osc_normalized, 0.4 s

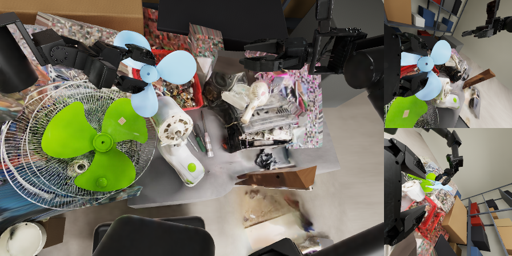R 545 -225 504, 27 86 -43, 82 -44 -37, 82. L 538 11 405, 19 -79 -58, -65 34 -68, 52. Camera 161 11 945, 35 -19 -92, -7 -98 18

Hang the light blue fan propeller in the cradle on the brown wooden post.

[0.070, 0.000, 0.079, 0.012, 0.013, 0.057, -1.00, 0.258, -0.417, 0.210, -0.205, -0.230, -0.191, 0.73]
